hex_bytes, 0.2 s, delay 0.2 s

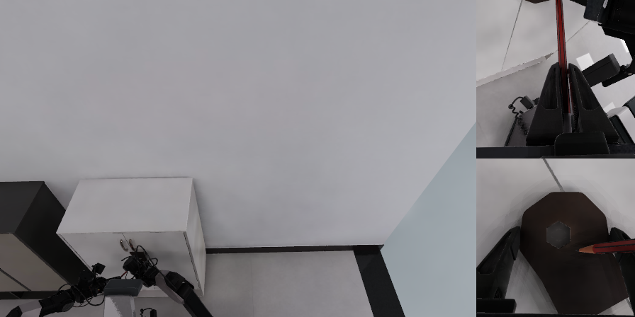R -515 1474 665, -38 60 70, -86 -51 -2, 77. L -582 1433 555, 57 56 60, 82 -42 -39, 6. Camera 1701, 0 73 69, 100 0 0

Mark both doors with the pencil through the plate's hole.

7D78227DD7F97FC805A857F87FC8087FE802803FFF
